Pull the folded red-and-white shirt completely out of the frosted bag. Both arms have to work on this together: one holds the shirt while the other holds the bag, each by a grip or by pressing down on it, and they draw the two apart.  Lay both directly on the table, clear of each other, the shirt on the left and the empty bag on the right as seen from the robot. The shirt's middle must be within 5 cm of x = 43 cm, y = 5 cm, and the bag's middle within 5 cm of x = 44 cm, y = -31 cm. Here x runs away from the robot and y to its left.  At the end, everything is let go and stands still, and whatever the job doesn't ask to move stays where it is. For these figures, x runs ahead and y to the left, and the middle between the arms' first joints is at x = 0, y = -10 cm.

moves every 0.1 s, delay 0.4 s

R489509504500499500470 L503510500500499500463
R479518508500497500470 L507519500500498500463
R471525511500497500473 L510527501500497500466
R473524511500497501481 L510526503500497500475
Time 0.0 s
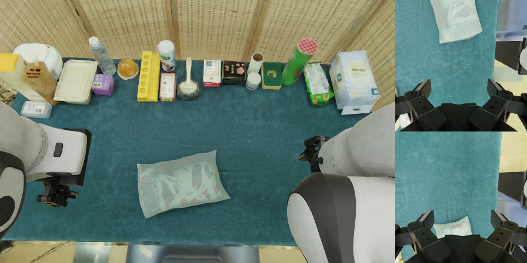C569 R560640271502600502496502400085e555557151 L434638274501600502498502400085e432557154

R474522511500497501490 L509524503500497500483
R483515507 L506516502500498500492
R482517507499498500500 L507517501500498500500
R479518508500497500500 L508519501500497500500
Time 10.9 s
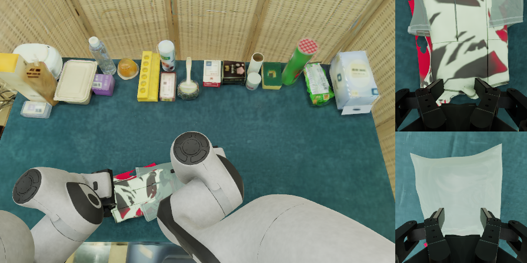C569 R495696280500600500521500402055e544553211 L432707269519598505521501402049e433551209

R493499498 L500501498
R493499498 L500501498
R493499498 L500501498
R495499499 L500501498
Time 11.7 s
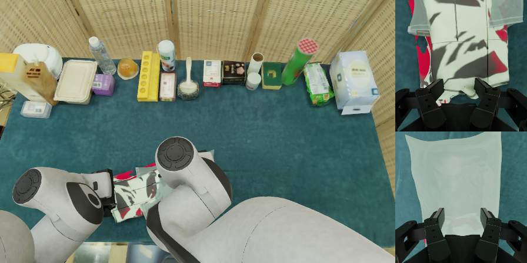C569 R489696278500600500521500402055e542554212 L432707269519598505521501402049e433551209

L500501498
L500501498
L500501498
R499506498500497500500 L500501498
R497512495500493500500 L500501498
R497514496499495500500 L500501498
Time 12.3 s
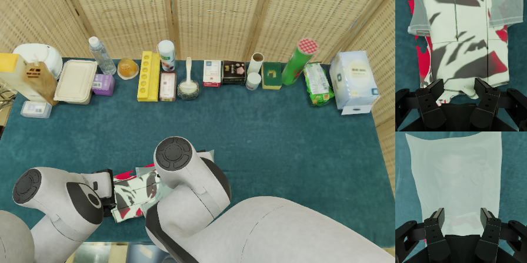C569 R488696278500600500521500402055e542554213 L432707269519598505521501402049e433551209

R498511499 L500501498
R499507501 L500501498
R499508500 L500501498
R500509499 L500501498
R500510499 L500501498
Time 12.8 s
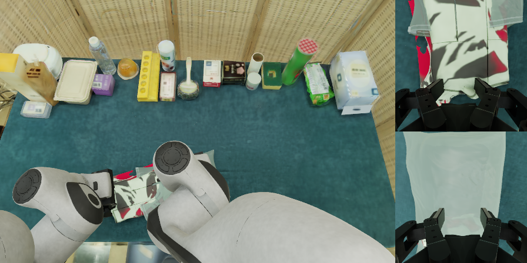C569 R488699277500600500527500404055e541555215 L432707269519598505521501402049e433551209

R500512499 L500501498
R500514499 L500501498
R505510500500501501500 L500501498
R510504502 L500501498
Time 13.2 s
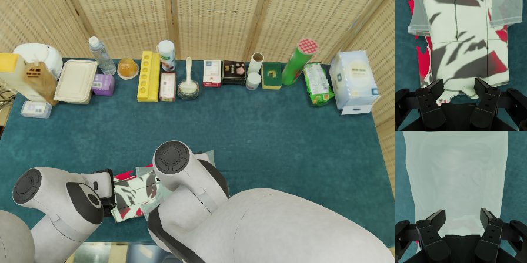C569 R488701277500600500527500404055e541556217 L432707269519598505521501402049e433551209

R519500506500503500500 L500501498
R524500508500504500500 L500501498
R530502510500504500500 L500501498
R533502510500504500500 L500501498
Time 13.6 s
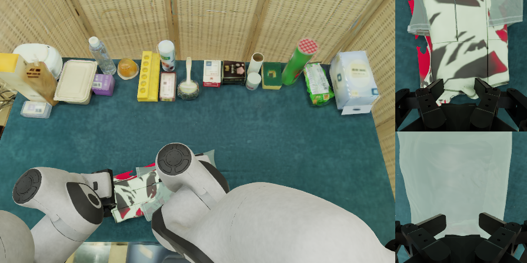C569 R489704277500600500526500404055e540557219 L432707269519598505521501402049e433551209

R522501505 L500501498
R521501506500503501500 L501501503
R525501508500504501500 L503501507499502500500
R524501507500503501500 L503502507
